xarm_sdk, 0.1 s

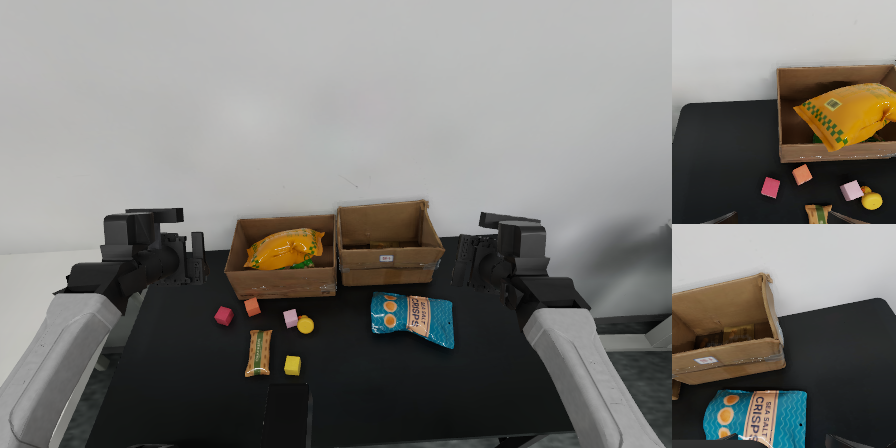R 338 -299 298, 79 -2 -62, -10 -99 -10, 73. L 340 299 315, 76 -1 -65, 0 -100 1, 74. Camera -76 -43 887, 70 4 -72, 2 -100 -4
right.set_servo_cartesian([337.7, -298.9, 298.2, -170.8, -51.4, -13.1])
right.set_gripper_position(844)
left.set_servo_cartesian([339.6, 298.8, 315.1, 179.1, -49.5, 0.7])
left.set_gripper_position(847)

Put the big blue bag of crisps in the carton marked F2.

right.set_servo_cartesian([330.4, -286.4, 264.7, -156.6, -46.5, -33.3])
